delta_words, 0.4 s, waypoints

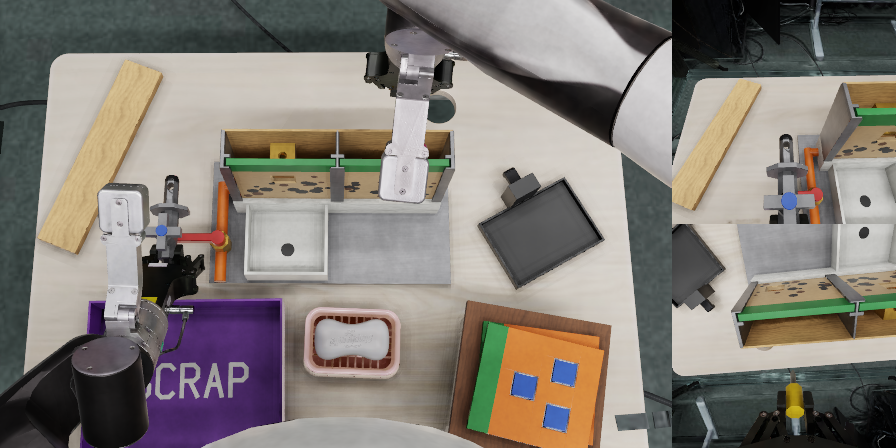R 74 827 363, 1 99 12, -99 0 10, 16. L -196 943 203, 1 75 66, 100 -1 -1, 20. Camera 1092, 0 97 25, 100 0 0

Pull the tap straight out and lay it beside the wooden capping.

R left 119 down 6 near 24 ccw 5 close 16 L left 45 down 46 away 92 tipnear 8 tipleft 1 close 13
